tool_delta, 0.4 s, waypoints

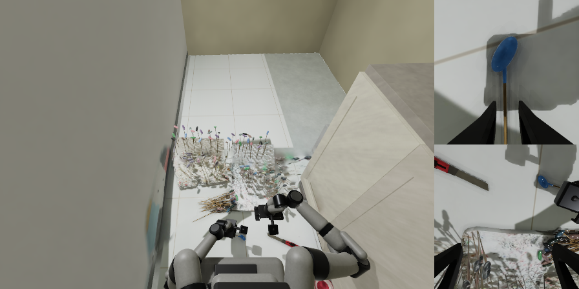R 236 1070 394, -1 100 -1, -100 -1 -2, 89. L 79 1297 382, 34 93 -10, -28 0 -96, 22. Camera 1329, -1 77 64, 100 2 0

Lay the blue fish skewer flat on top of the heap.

L504499517501501500501
